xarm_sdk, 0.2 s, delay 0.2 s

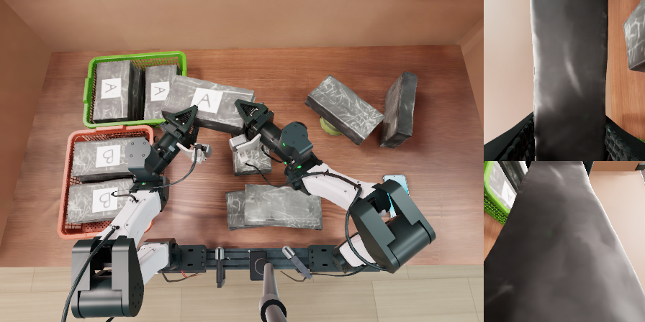R 371 45 249, 69 72 -1, 0 1 100, 48. L 358 161 244, 81 -58 -2, -5 -3 -100, 48. Camera 15 26 913, 31 2 -95, 0 -100 -2
right.set_servo_cartesian([370.9, 44.6, 248.6, 90.4, 0.7, 136.1])
right.set_gripper_position(464)
left.set_servo_cartesian([357.9, 160.7, 244.0, -91.1, -3.0, -125.5])
left.set_gripper_position(458)

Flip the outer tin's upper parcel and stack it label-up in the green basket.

right.set_servo_cartesian([371.1, 45.0, 251.8, 89.9, -0.1, 136.1])
right.set_gripper_position(842)
left.set_servo_cartesian([365.2, 161.9, 244.6, -91.5, -3.8, -124.3])
left.set_gripper_position(23)
